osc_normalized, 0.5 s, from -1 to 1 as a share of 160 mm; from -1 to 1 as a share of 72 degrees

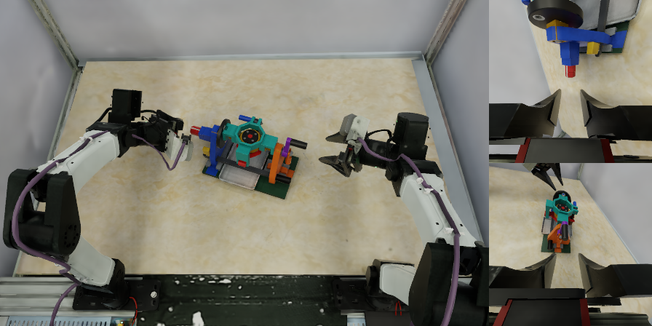R 298 -192 181, 42 87 -26, 90 -36 26, 49. L 400 176 120, 42 -64 -64, -68 24 -69, 41. Camera -167 -35 953, 49 4 -87, 1 -100 -4

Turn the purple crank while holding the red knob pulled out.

[0.002, 0.004, 0.002, 0.000, 0.002, 0.005, -0.13, 0.000, 0.000, 0.000, 0.000, 0.000, 0.000, 0.01]
